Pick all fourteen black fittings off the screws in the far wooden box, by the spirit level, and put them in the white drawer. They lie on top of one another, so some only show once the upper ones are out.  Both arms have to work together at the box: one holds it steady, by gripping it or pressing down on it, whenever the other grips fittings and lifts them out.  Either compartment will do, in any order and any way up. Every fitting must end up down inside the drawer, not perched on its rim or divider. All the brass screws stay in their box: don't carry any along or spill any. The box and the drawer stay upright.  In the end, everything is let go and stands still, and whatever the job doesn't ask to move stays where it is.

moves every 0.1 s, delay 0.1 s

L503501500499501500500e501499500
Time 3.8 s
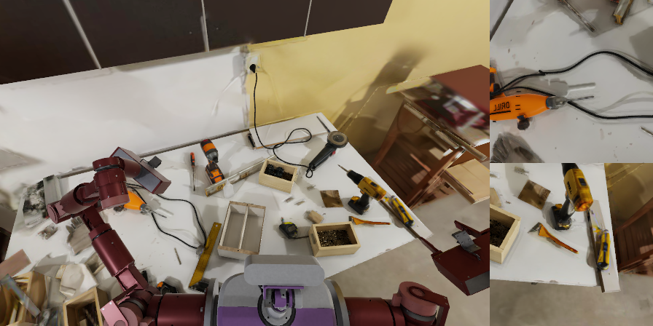C550 R636660321500559581587460530092e697677234 L425664375500584555580533450092e363664342

L514504500496504500500e503494501
L524509502493506501500e506488501
L534514502489508501500e509483501
L541517501486509500500e512479500
L545520500484509498500e514476500
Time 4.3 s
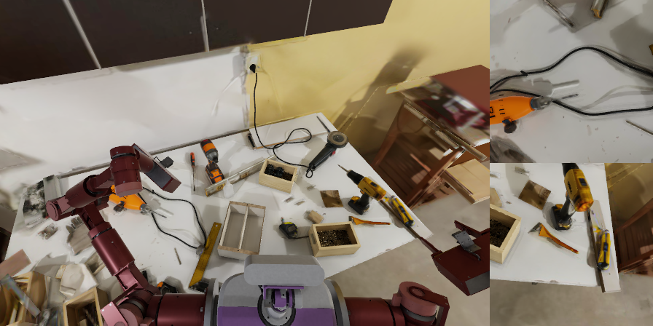C550 R636660321499559581587460530092e697677234 L435669376503590543575527440092e365659342

L548521499482507496500e516474499
L549520500481505495500e518471498
L549519502482502493500e519470497
L548516505484499491500e519471496
L544512509485497489500e519472495
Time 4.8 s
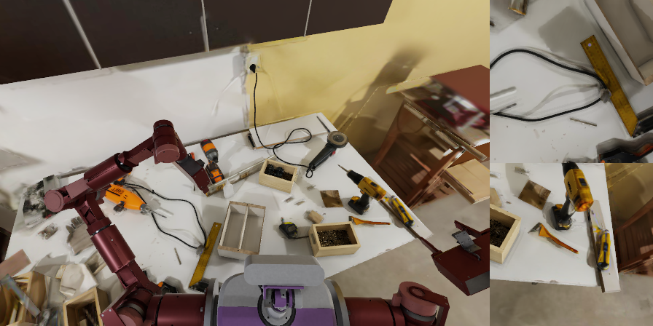C550 R636660321500559581587460530092e697677234 L459680376513599511571498430092e373646341

L540508515487494488500e519474494
L535504521490491488500e519476494
L530500524493491489500e517478494
L524498525496491490500e515481495
L518497523498491492500e512485495
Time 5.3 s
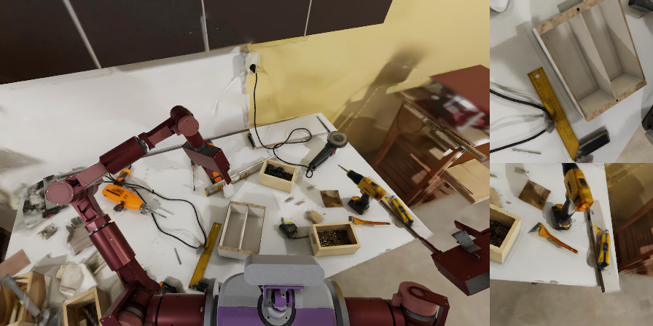C550 R636660321500559581587460530092e697677234 L477684387533594494577470443092e382634338

L513496519499493494500e509489496
L508496511500497496500e506493497
L505498503e502497498
L504498498
L503498498
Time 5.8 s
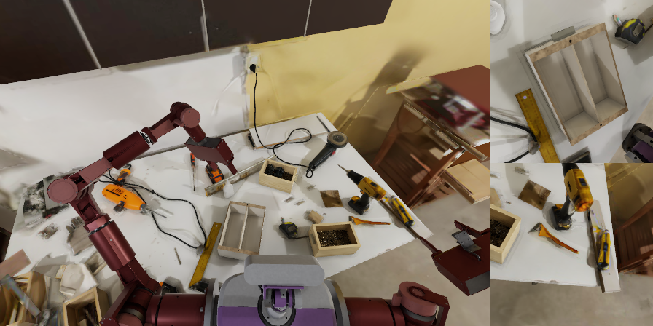C550 R636660321500559581587460530092e697677234 L481683394540591496579463451092e387630337

L503499498
L503499498
L503499498
L503498498
L503498498
L503499498
L502499498
L502499499
L502499499
L502499499
L502500498
L502500498
L502499499
L502499499
L502499499
L502499499
L502499499
L502499498
L502499498
L502500499
L502500499
L502499499
L502499498
L504500503500500500500e505499503
L512504518501498503500e519498511
L523509534504495506500e537498520
L534516547505493508500e553501527
L544521554506493509500e567506531
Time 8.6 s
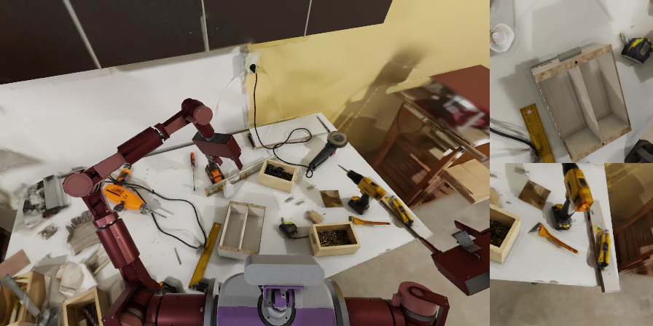C550 R636660321500559581587460530092e697677234 L488685404535594502583469454092e397630342

L553527555507493510500e578513531
L561530551509493510500e584520528
L566532543510494510500e585526521
L568532532509495508500e583531514
L565530521508496506500e574532506
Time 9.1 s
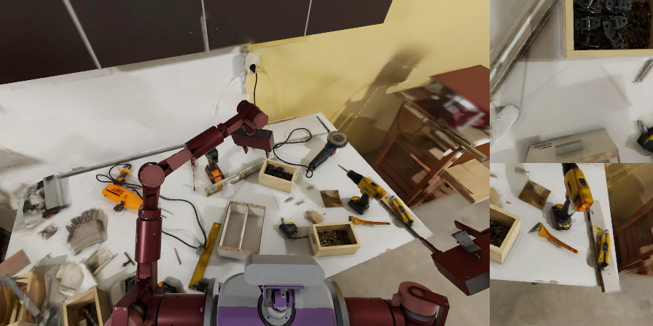C550 R636660321500559581587460530092e697677234 L517699430518596521593491464092e436639353

L557525512508498504500e562529500
L545519505506499503500e545523497
L528512501503500502500e529515497
L513505499e511506498
L504501499
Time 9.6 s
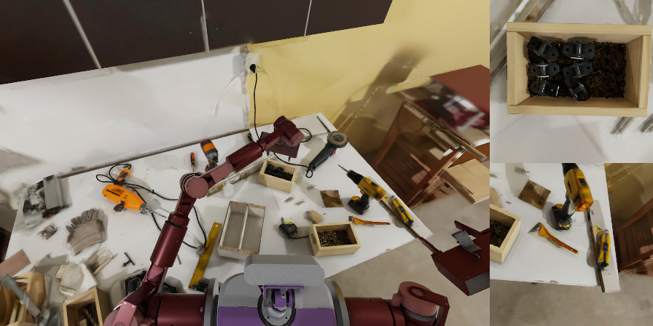C550 R636660321500559581587460530092e697677234 L539709435511594532594500467092e462651353

L502500499
L502500498
L502500498
L502499499
L503500498
L503500498
L503499499
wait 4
R499500500e500499500
R498498501499501502500e499495499
R496496503497501505500e498490499
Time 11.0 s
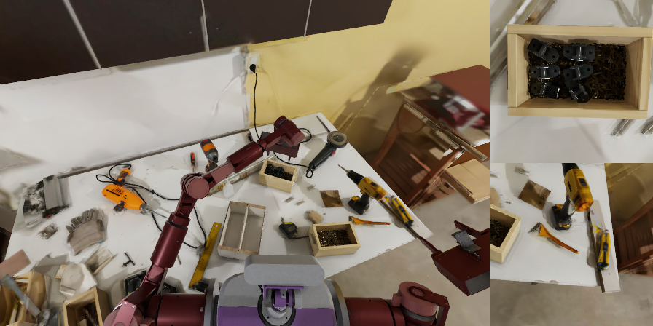C550 R636661321500560580587461529092e697675234 L539709435511594532594500467092e463651353

R493494506495502508500e497484499
R491493508493503510500e495478500
R489491510492504511500e494473502
R487490514491505513500e493469504
R484489518489506515500e491465507
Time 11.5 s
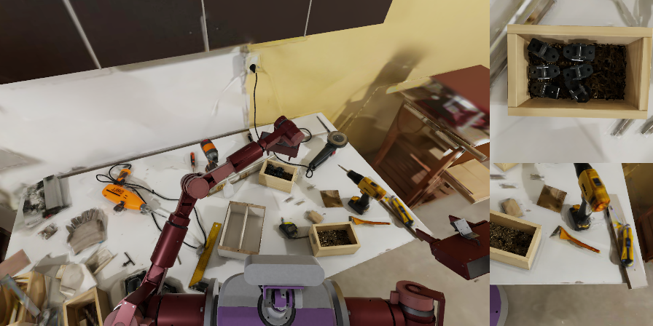C550 R631656326492568573595483527092e694664236 L539709435511594532594500467092e463651353

R482488522488507516500e490461512
R480488527487508517500e489459517
R478489532486509518500e487458523
R475491538484511518500e486457530
R473494543483512518500e484457537
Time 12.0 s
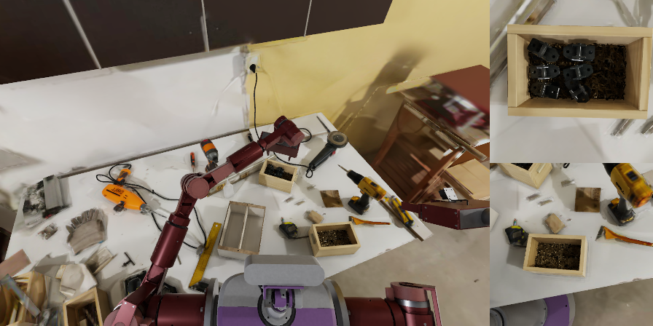C550 R622650340479577560598517512092e689646244 L539709435511594532594500467092e463651353

R471498549483512518500e483460543
R469503554482513518500e482464550
R468509558480515518500e481469558
R466515561479516518500e480475563
R465522563479516517500e479482566
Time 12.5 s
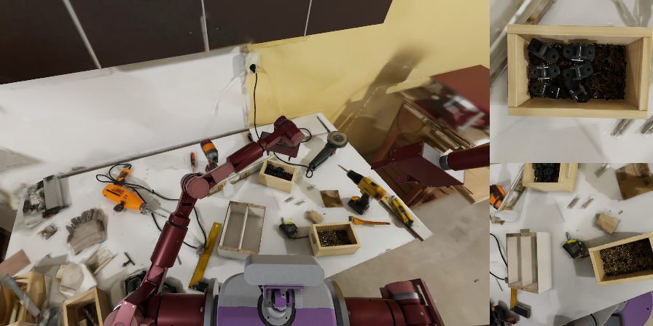C550 R607650368463583542584549477092e681627269 L539709435511594532594500467092e463651353

R464529564479516516500e479490569
R463536564478517516500e479499571
R463543562478517515500e478507571
R464550559478517514500e478515569
R465555555478517513500e478522566
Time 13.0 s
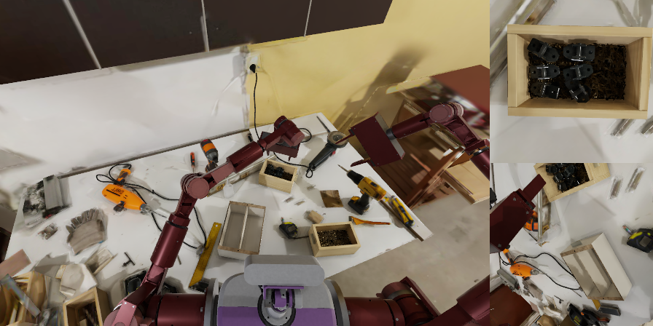C550 R588670405446581523548553430092e671627308 L539709435511594532594500467092e463651353

R466559551478517512500e479528563
R468562546478516511500e479533558
R470563540479515511500e480536552
R473563534481515509500e482538544
R475560528482514508500e483538538
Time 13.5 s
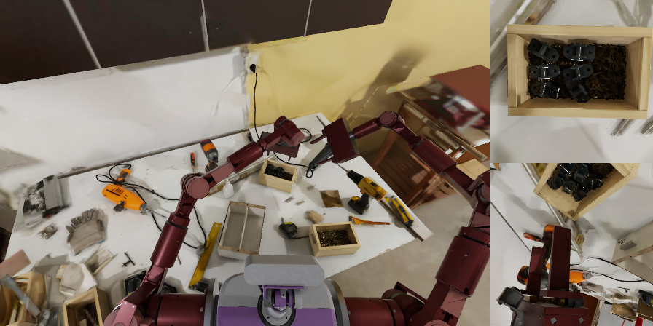C550 R573701429434574513513528405092e662642337 L539709435511594532594500467092e463651353

R478556523483512507500e484537533
R481551518485511506500e486534527
R484544514488509505500e489530520
R488536510490507503500e491524515
R492526506493506502500e494518510
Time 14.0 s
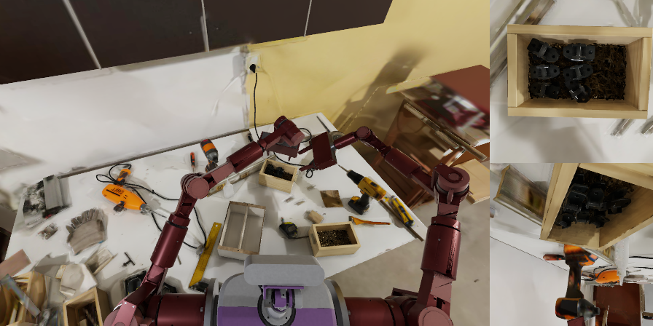C550 R565723439428569508493505400092e656657350 L539709435511594532594500467092e463651353

R495515503496503502500e498510505
R498506501e499504502
hold
hold
hold
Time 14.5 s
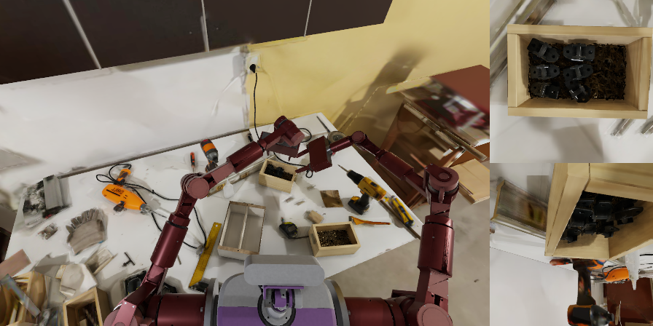C550 R563729440427567508489499401092e655662353 L539709435511594532594500467092e463651353

hold
R500500500500500500460 L500500500500500500460
R500501500500500500460 L500500500500500499460
R500502500500500500460 L500500500500500500476
R500502500500500500460e507514501 L499500500500499500495
R500503500500500500469e508517501 L499500500
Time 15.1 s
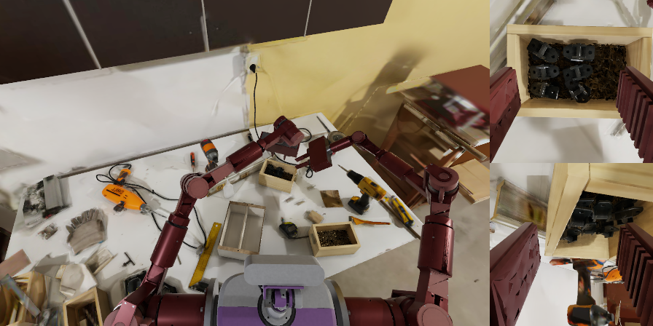C550 R563729440427568508489500401027e655662353 L539709435511594532595500467048e462651353

R501505501500500500488
R501505500
R500505500
R500504500e506517501
R500503500e508519501
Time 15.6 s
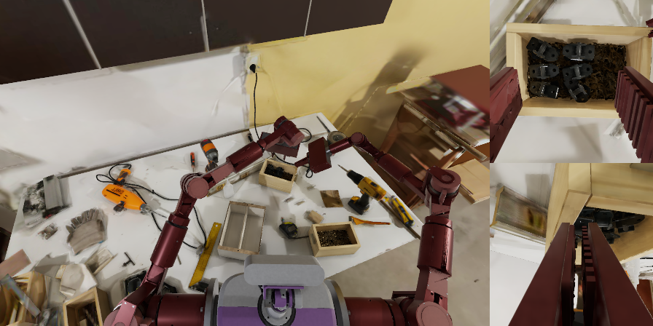C550 R563731440427568508489500401002e657667353 L539709435511594532595500468047e462651353

R501503500
R501505499
R500503500
R501503500
R501503500e504510500
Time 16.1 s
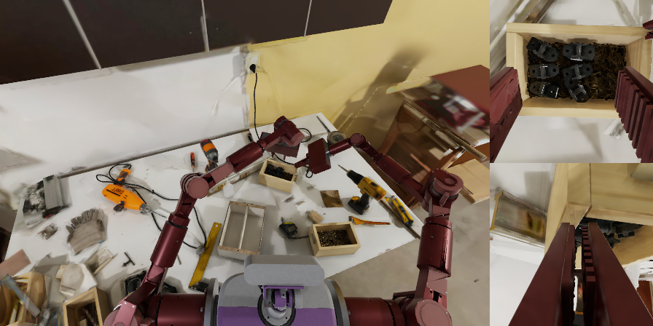C550 R563733440427568508489500401002e658672353 L539709435511594532595500468047e462651353

R500503500e503511500
R500503500
R500502500
R500502500
R500502500
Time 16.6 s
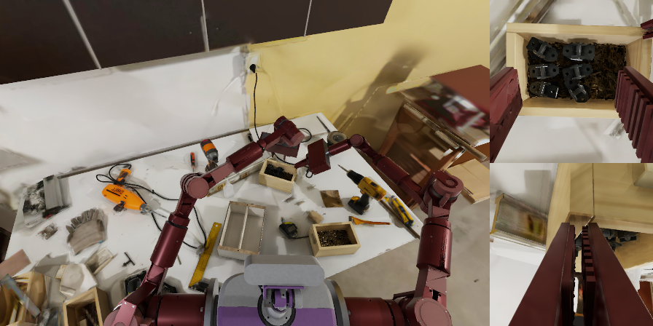C550 R563734440427568508489500401002e659675354 L539709435511594532595500468047e462651353

R500503500
R500503500
R500503500
R500503500
hold
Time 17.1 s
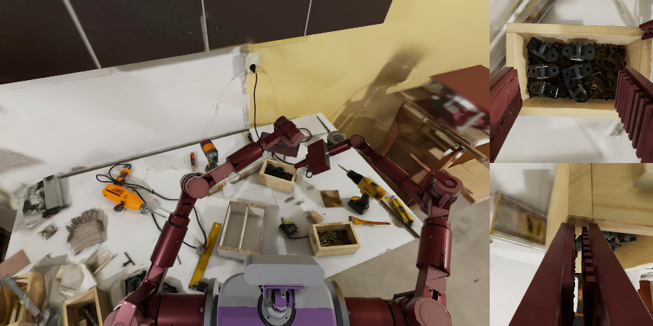C550 R563734440426567508489499401002e659675354 L539709435511594532595500468047e461651354

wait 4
R501502500
R501503500
R501503500
R500502500
hold
hold
R501502500
R501502500
L499505503501500500500e497500502
L496518509504500501500e488501506
L493532513507499500500e478503510
L493542511508501499500e471504512
L496543505507503498500e471506512
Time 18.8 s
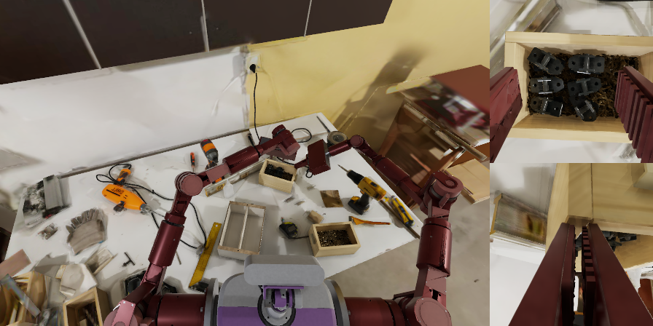C550 R563734440426567508489499401002e659676354 L538718439512591539595502468047e457651356

L500537499505503497500e476506510
L501524496502503497500e484504506
L500509498e493502502
hold
hold
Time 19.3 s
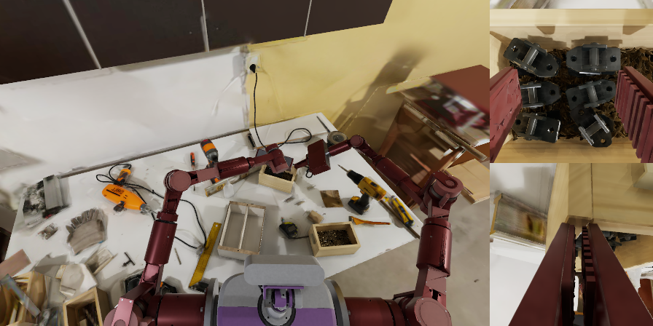C550 R563734440426567508489499401002e659676354 L538732438517588543593500464047e448654360

hold
hold
L504503499499500501462
L508506497497500501462
L509507496496500501483
L508507496496500501500
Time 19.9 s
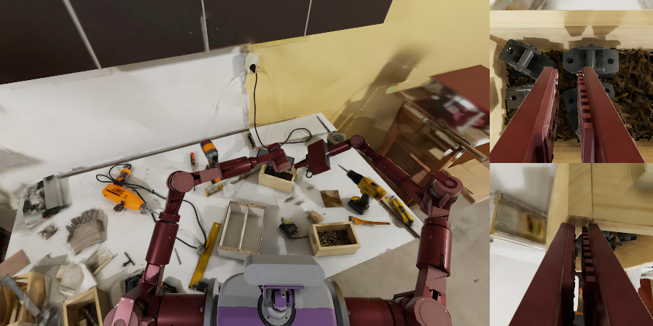C550 R563734440426567508489499401002e659676354 L540733438516589542594500465009e450655360

L508506497497500501500
L505504498
L503505499498500501500
L501507500497500501500
L501508499
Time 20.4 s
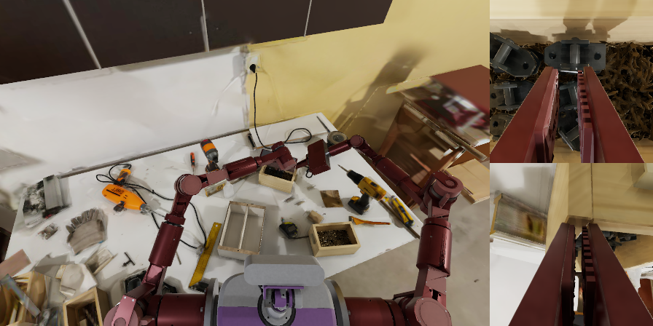C550 R563734440426567508489499401002e659676354 L542735437514592538594500465009e455659360

L500506499498500501500
L500505500498500501500e504512502
L500505500498500501500e503512503
L500506499
L501505499498500500500
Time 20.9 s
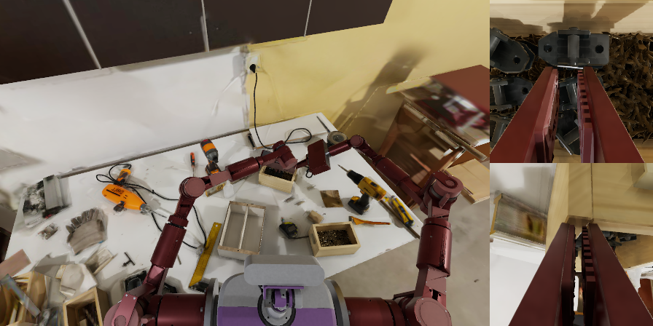C550 R563734440426567508489499401002e659676354 L542738437512593534594500465009e458664360

L500504500
L500503500
L500502500
L500502500
L500502500
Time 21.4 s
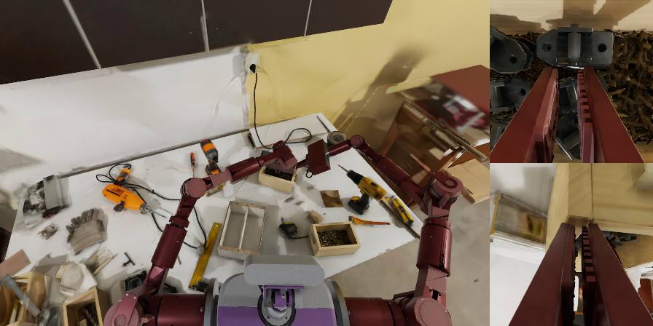C550 R563734440426567508489499401002e659676354 L542740437512594533594500465009e458665361

L500503500
L500503500
L500502500
hold
L500502500
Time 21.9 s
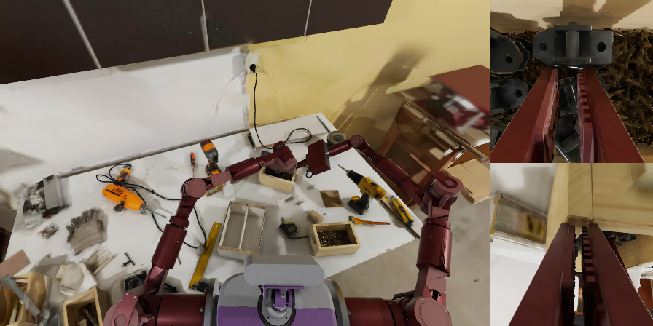C550 R563734440426567508489499401002e659676354 L542741437513594533594500465009e458666361

L500503500
L500503500
L500502500
L500502500
Le501506501
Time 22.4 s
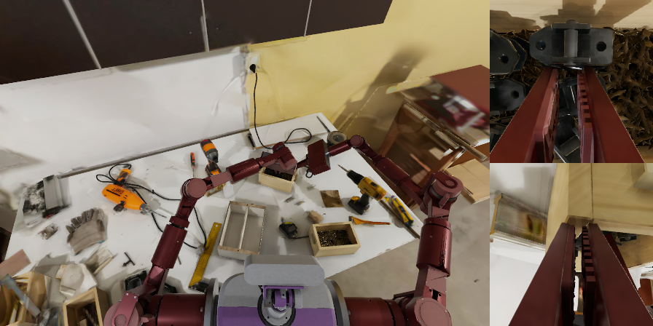C550 R563734440426567508489499401002e659676354 L542741437513594533594500465009e458666361

Le501506501
hold
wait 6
L503501498
L505500498
L504500498
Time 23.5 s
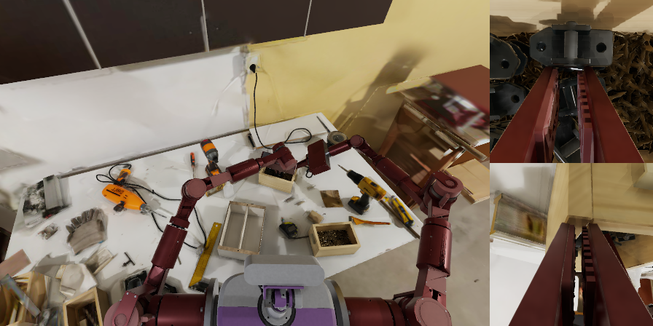C550 R563734440426567508489499401002e659676354 L543741438513593534594500465009e458667361

L505500497
L505500497
L506501497
L504496499
L502491499
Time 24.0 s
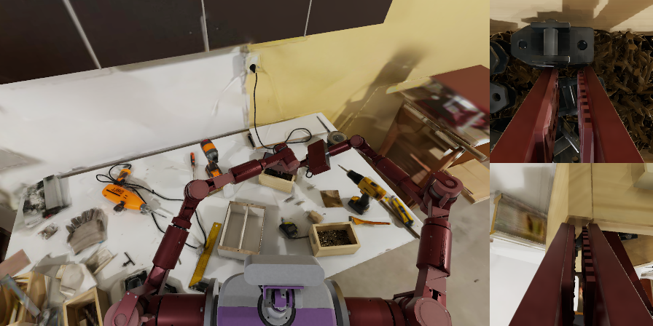C550 R563734440426567508489499401002e659676354 L545741436513593533594500465009e460667360

L501487499500500500540
L501484500501500500540
L501483500501500500529
L501483500501500500510
L501490500
